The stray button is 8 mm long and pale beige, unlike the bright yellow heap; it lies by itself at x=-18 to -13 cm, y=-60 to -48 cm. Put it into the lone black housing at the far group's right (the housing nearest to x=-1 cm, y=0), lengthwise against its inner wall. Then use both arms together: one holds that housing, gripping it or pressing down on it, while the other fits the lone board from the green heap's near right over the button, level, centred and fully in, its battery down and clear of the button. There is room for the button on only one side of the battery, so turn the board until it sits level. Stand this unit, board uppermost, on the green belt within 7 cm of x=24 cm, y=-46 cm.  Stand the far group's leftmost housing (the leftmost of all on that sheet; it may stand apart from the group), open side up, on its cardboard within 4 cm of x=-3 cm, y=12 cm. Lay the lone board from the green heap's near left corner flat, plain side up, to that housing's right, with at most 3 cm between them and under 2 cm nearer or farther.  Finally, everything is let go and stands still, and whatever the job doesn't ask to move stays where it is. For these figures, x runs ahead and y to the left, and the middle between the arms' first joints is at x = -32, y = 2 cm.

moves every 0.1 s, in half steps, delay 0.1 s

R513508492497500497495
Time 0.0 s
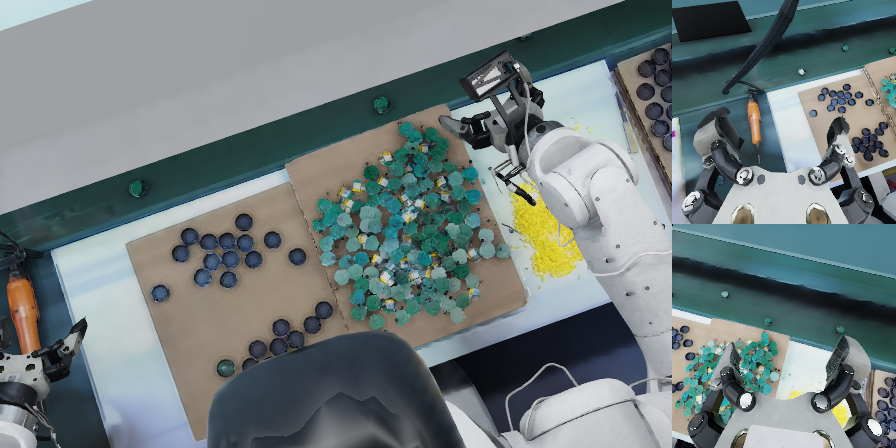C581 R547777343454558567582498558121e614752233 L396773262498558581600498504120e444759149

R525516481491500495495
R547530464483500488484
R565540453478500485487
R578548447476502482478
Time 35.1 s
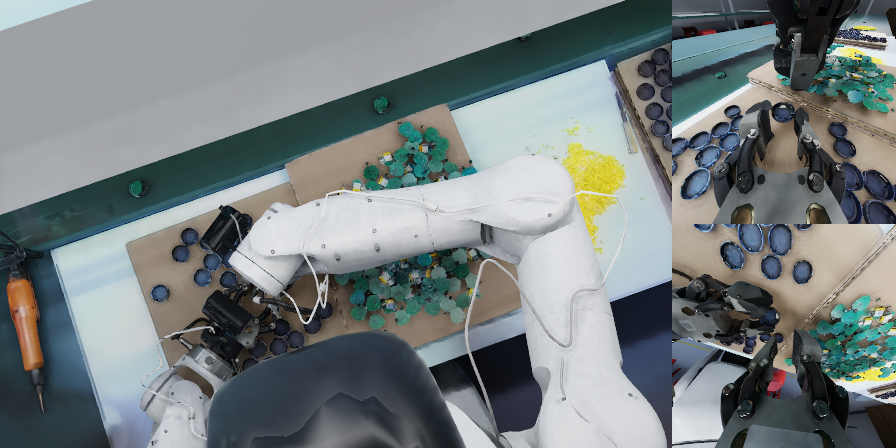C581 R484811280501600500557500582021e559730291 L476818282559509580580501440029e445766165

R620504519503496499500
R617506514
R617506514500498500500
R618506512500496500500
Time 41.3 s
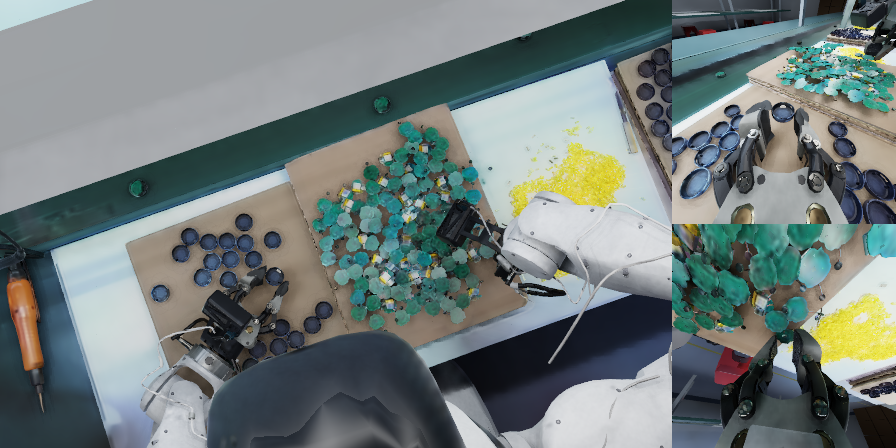C581 R570825287501600501551499586020e625712262 L476818281559509580580501440029e445766165

R503502484500542500500
R501502490498550499500
R501500492500554500500
R501500492500554500500
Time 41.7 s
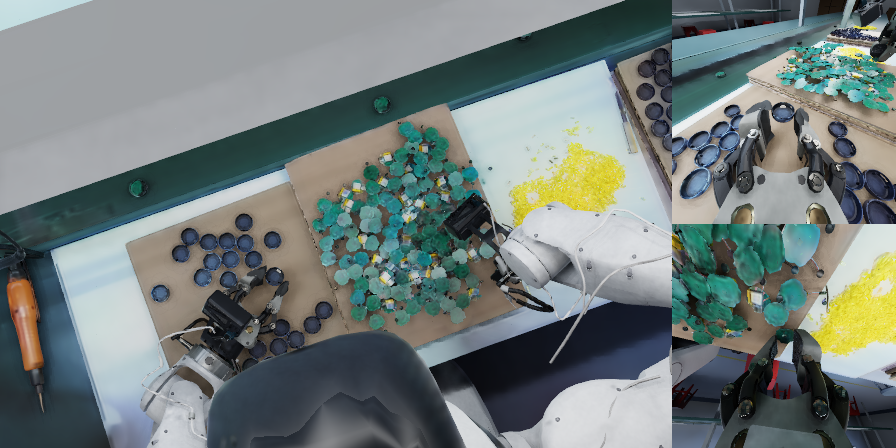C581 R570825283501600500576499565020e625711260 L476818281559509580580501440029e445766165

R501500490500554500500
R501500492500556500500
R501500490500556500500
R503500490500554500500
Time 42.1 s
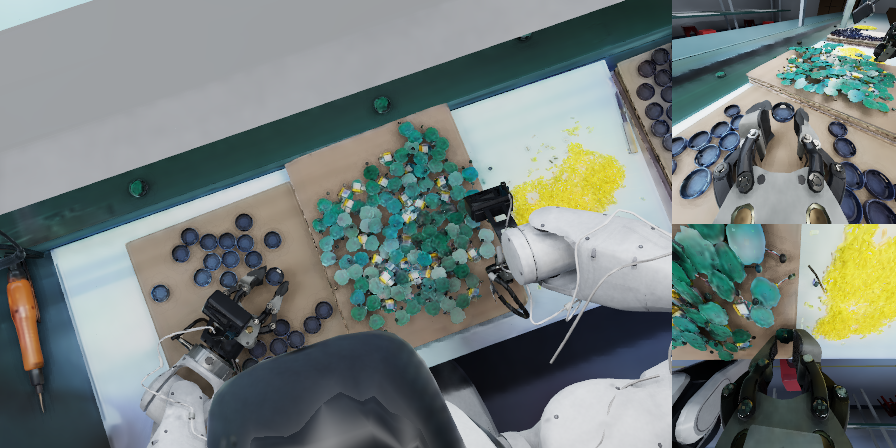C581 R569825282501600500596499529020e626711259 L476818281559509580580501440029e445766165

R503500490500554500500
R505500491500556500500
R503502490500556500500
R505502491501554498500
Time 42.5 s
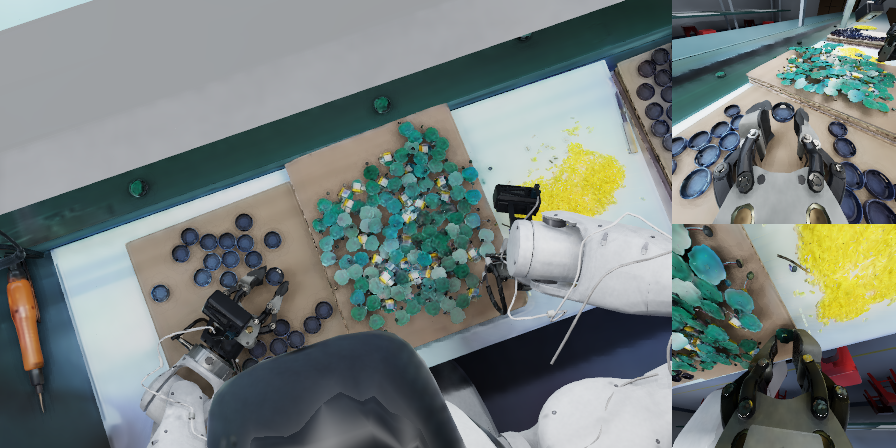C581 R569825281500600500599500487020e627711258 L476818281559509580580501440029e445766165

R503500490499554497500
R503500490498554499500
R503500490500554500500
R505500491500550500500
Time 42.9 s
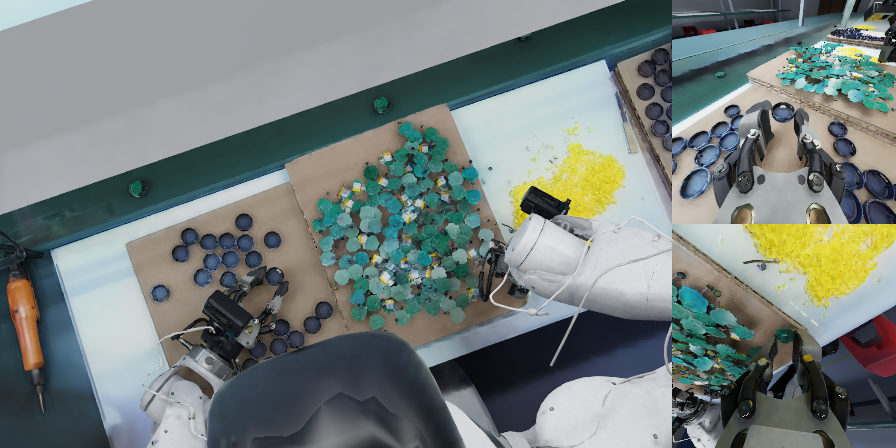C581 R569825280500600500588500452020e627711257 L476818281559509580580501440029e445766165

R504500493500542500500
R504502495501526498500
R502506494499512497500
R499504496
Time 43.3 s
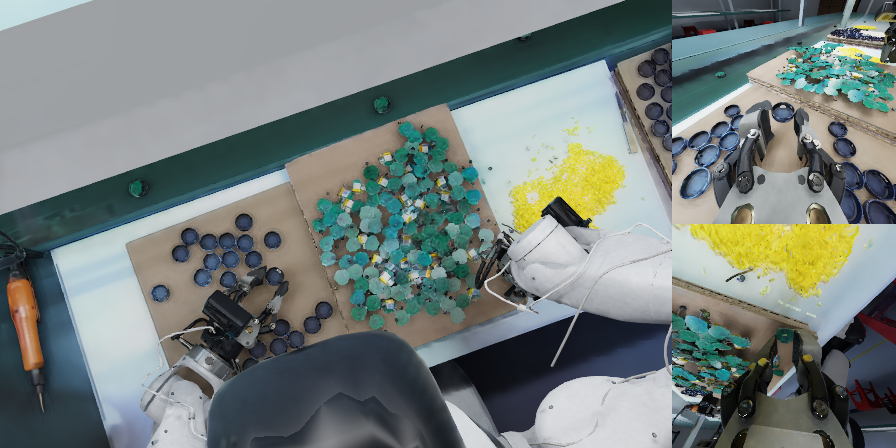C581 R569825279500600500569500427020e628711256 L476818281559509580580501440029e445766165

hold
R501502498500500500517
R501502498500500500517
R501502498500500500511
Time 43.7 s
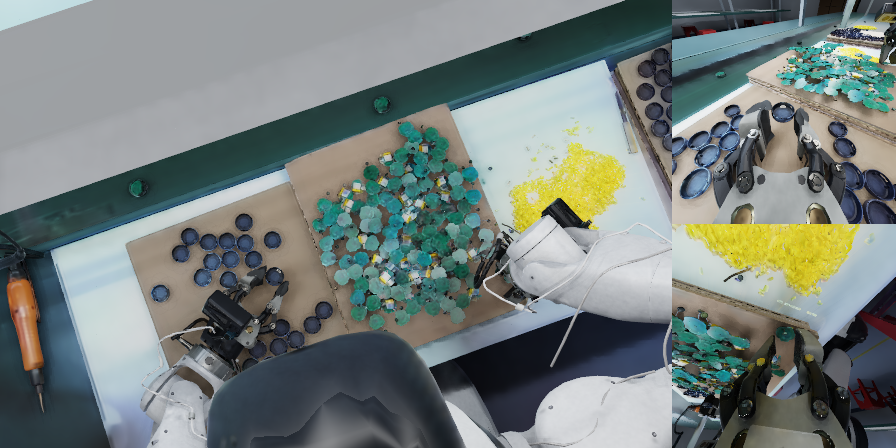C581 R569825279500600500568500426030e627711256 L476818281559509580580501440029e445766165

hold
hold
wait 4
R500500500500484500500
R500498500500468500500
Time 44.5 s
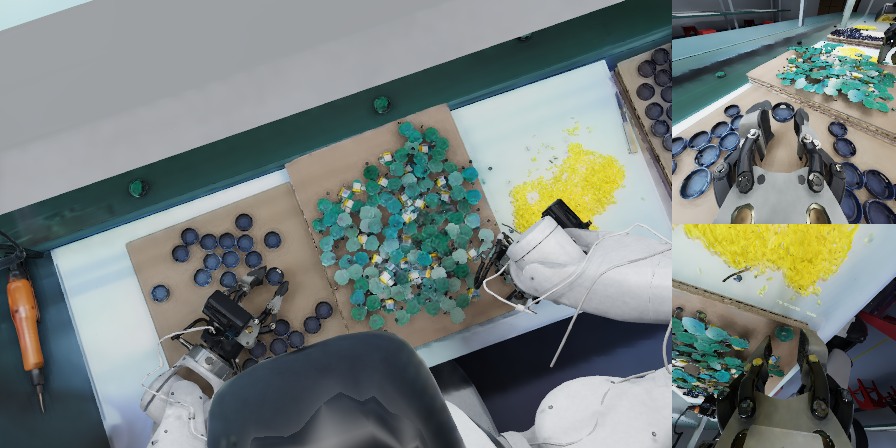C581 R569825279500600500570500428036e627711256 L476818281559509580580501440029e445766165

R503498499498448499500
R502498501500432500500
R502500501500426500500
R503500499498424499500
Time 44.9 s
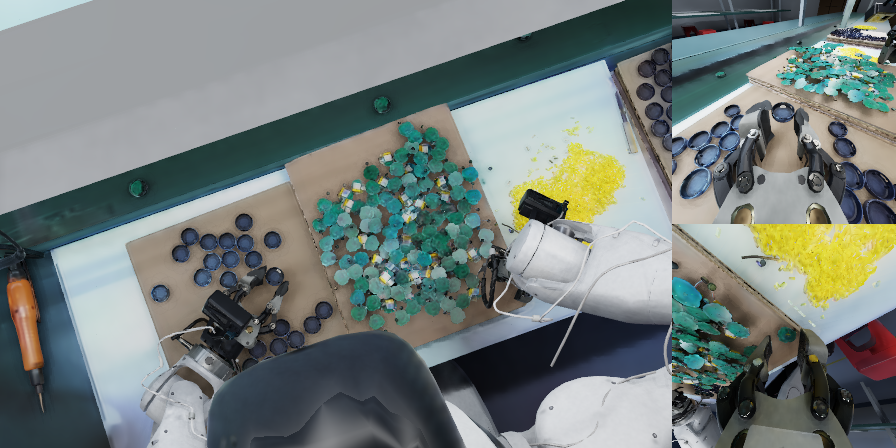C581 R569825279500600501593500463036e627711256 L476818281559509580580501440029e445766165

R504498501498422499500
R501498503500420500500
R504498501501420498500
R503498499501424498500
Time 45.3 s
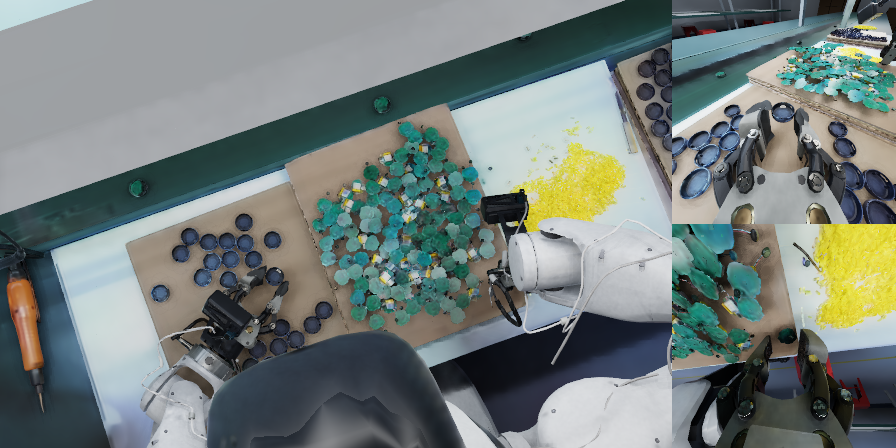C581 R570825279500600500599500514036e627711257 L476818281559509580580501440029e445766165

R500498500500424500500
R500500500500424500500
R500500500500424500500
R500498500498424499500
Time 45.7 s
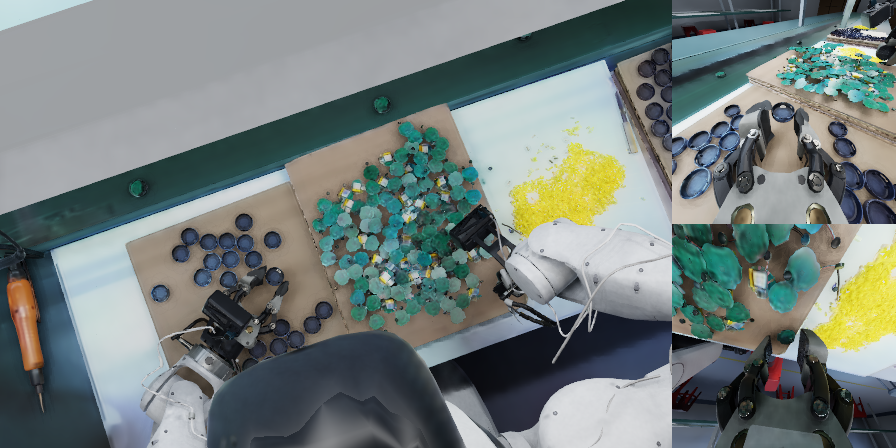C581 R571825279500600501569500572036e627711257 L476818281559509580580501440029e445766165

R502498501501424498500e502508492
R501500503502426501500e503508490
R502502494498426499500
R503500497498424499500
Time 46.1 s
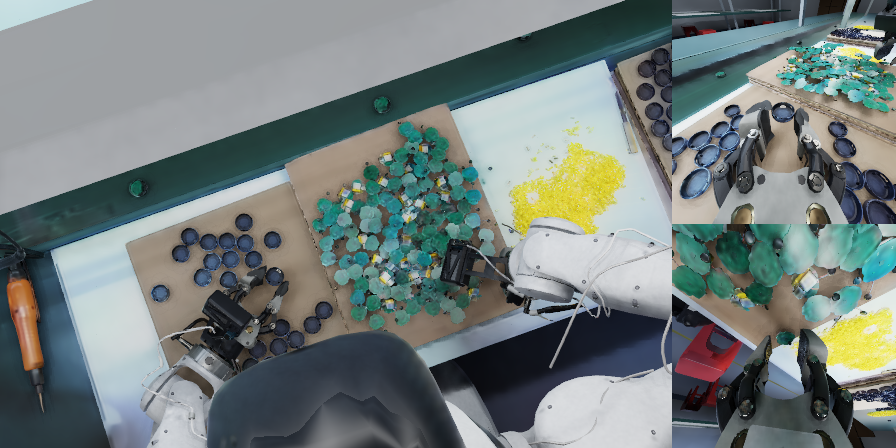C581 R571825279500600501517499598036e627712257 L476818281559509580580501440029e445766165

R500498500500424500500
R499498502502426501500
R498500499502432501500
R500498500500438500500
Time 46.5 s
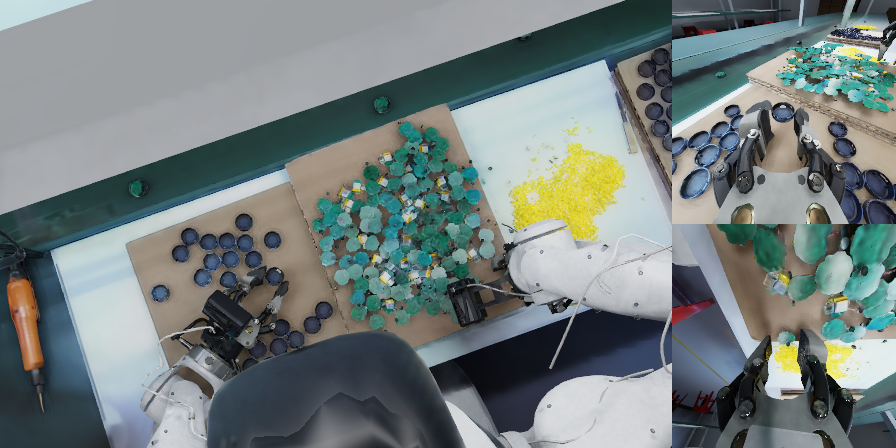C581 R571825280500600501461499592036e627712256 L476818281559509580580501440029e445766165

R501498498500456500500
R500498500500476500500
R501498498500490500500
hold
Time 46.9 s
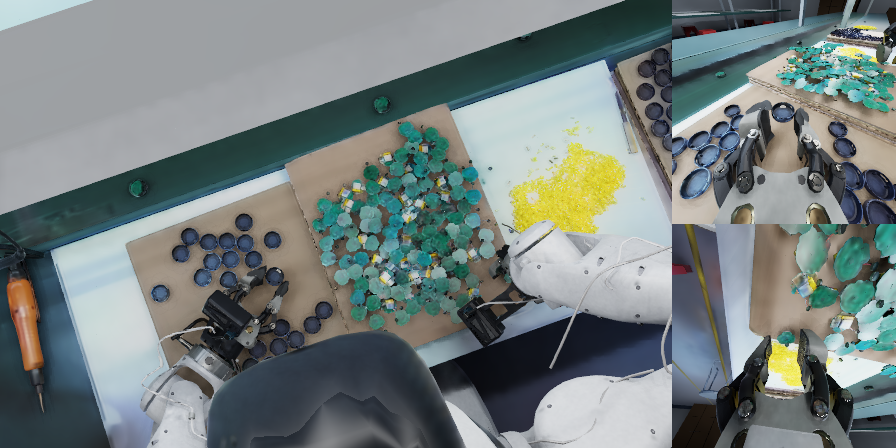C581 R572825280500600501436500577036e627712256 L476818281559509580580501440029e445766165

hold
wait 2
R501500504499502502494
R504500508499506502494
R506502508
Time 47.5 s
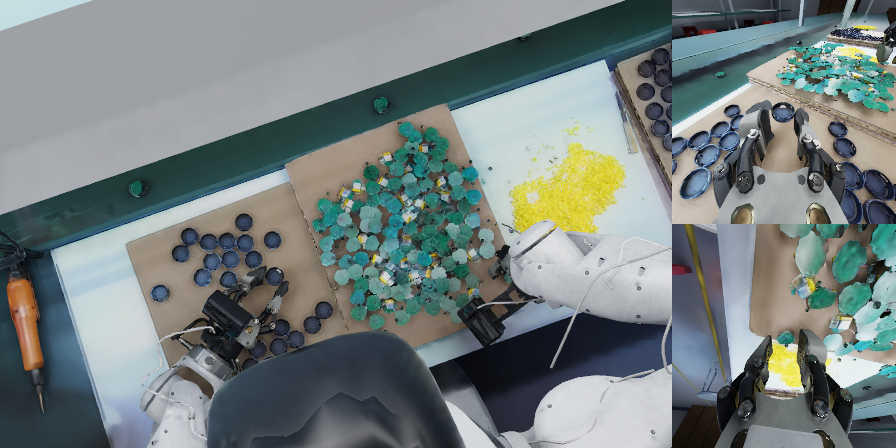C581 R571825280499600500437499578033e628711256 L476818281559509580580501440029e445766165

R503502505
R501504503
R501504503
R500506500
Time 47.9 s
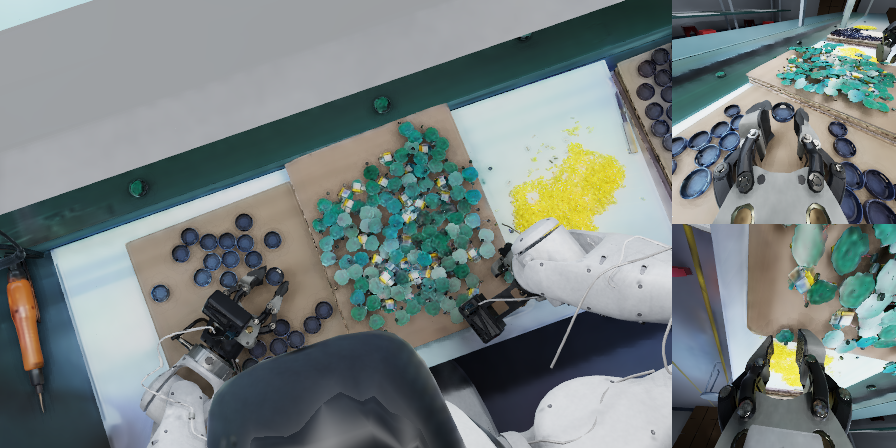C581 R572825281499600501438499579030e628711256 L476818281559509580580501440029e445766165

R499506497
R501506498
R501506498
R501506498
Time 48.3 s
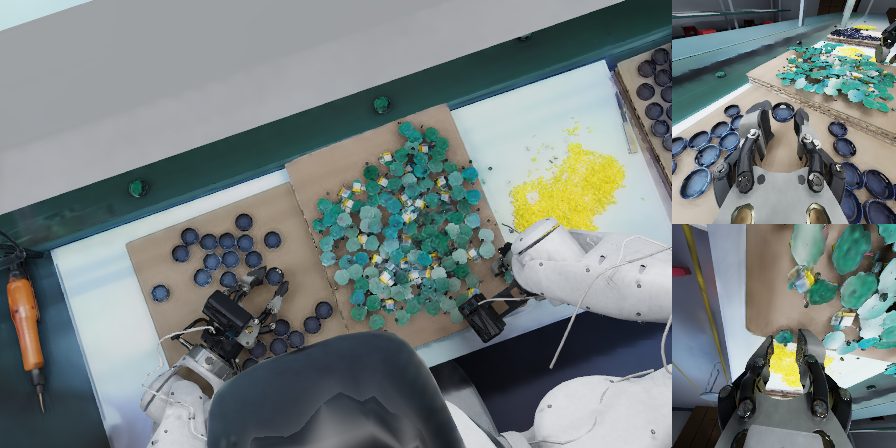C581 R572826281499600501438499579030e628711256 L476818281559509580580501440029e445766165

R500500500
hold
R500498500
hold
R500500500
R500502500
R500502500500500500494
R499502502500500500494
R500502500500500500488
R500500500500500500488
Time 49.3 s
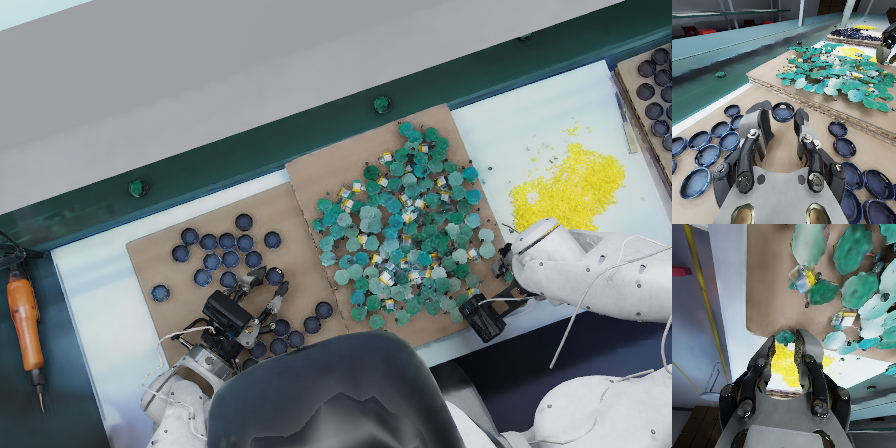C581 R572826281499600501438499579024e627712256 L476818281559509580580501440029e445766165

R500500500500500500488
R500500500500500500489
R500500500500500500494
R500500500500500500494
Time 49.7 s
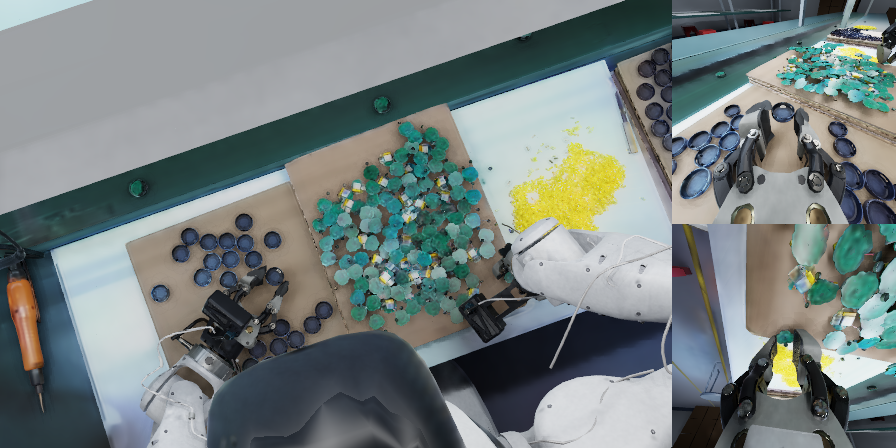C581 R572826281499600501438499579021e628711256 L476818281559509580580501440029e445766165

R500500500500500500494
R500500500500500500504
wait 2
R500480500
R500460500
R482450505502508501500
